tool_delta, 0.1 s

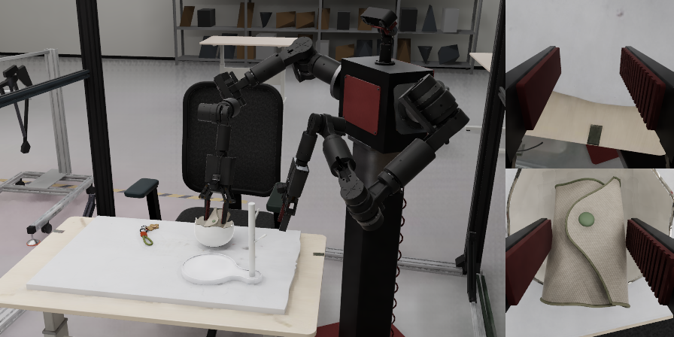R -129 835 1780, -11 96 -27, -91 1 41, 59. L 97 810 1697, -25 97 7, -5 -8 100, 48. Camera 920, 0 34 94, 100 0 0

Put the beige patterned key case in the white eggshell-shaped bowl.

R496499521500508500490 L499503500499500500502
